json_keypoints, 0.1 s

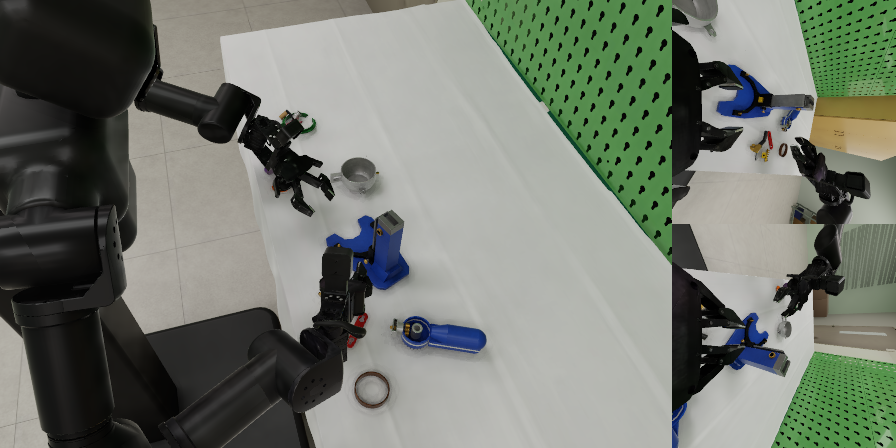R 409 -98 149, 39 82 -42, 92 -39 8, 23. L 393 112 110, 49 -76 -42, -83 -56 4, 59. Camera 242 -662 1050, 14 60 -79, 97 -23 0
{"right": {"points": [362.3, -196.4, 199.2, 388.9, -89.5, 146.8, 428.7, -106.6, 150.2]}, "left": {"points": [334.5, 204.0, 160.4, 360.4, 90.3, 111.6, 426.2, 134.4, 108.3]}}

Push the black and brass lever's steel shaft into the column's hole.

{"right": {"points": [361.1, -191.3, 203.4, 384.0, -88.1, 142.6, 424.0, -102.5, 148.4]}, "left": {"points": [299.8, 219.7, 160.9, 330.4, 106.2, 113.9, 394.8, 154.4, 108.7]}}
